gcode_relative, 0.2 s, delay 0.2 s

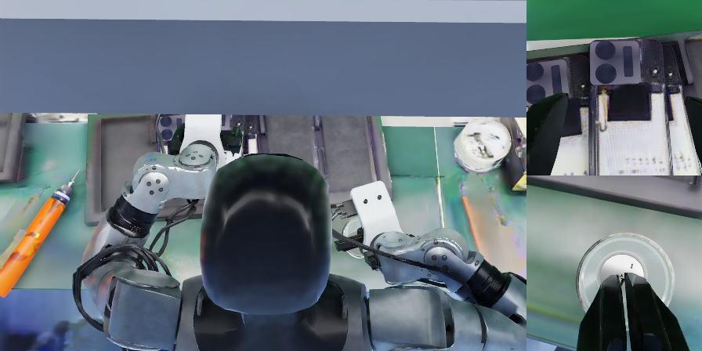R 168 -134 76, 45 16 -88, 31 -95 -1, 2. L 311 105 118, 70 -4 -71, -5 -100 1, 66. Camera -97 8 1044, 34 1 -94, 4 -100 0

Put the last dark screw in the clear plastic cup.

T1 G91 G1 X2.2 Y0.6 Z-9.5 A0.0 B-0.2 C0.1 S0.0
T2 G91 G1 X0.0 Y0.0 Z0.0 A0.0 B0.0 C0.0 S65.5
